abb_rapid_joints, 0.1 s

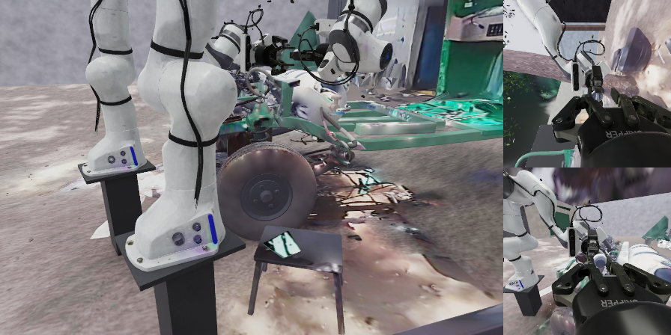R joints 9 8 -11 -122 89 87 48, 533 -42 744, -3 100 0, 100 3 2, 30. L joints -33 5 25 -127 -98 95 40, 518 -30 739, 3 -100 0, -1 0 -100, 50. Camera -251 -892 761, 54 77 -35, 82 -57 0
T_ROB_R: MoveAbsJ [9.1,8.4,-10.8,-122.4,89.2,86.9,47.5], vmax, fine, tool0;
T_ROB_R: g_MoveTo 30.1;
T_ROB_L: MoveAbsJ [-32.9,5.4,25.4,-126.8,-97.8,95.4,40.4], vmax, fine, tool0;
T_ROB_L: g_MoveTo 49.8;

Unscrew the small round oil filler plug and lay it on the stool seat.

T_ROB_R: MoveAbsJ [8.9,8.7,-11.3,-122.5,88.6,86.3,47.7], vmax, fine, tool0;
T_ROB_R: g_MoveTo 0.2;
T_ROB_L: MoveAbsJ [-32.5,6.0,26.0,-125.7,-97.4,95.1,39.9], vmax, fine, tool0;
T_ROB_L: g_MoveTo 50.2;
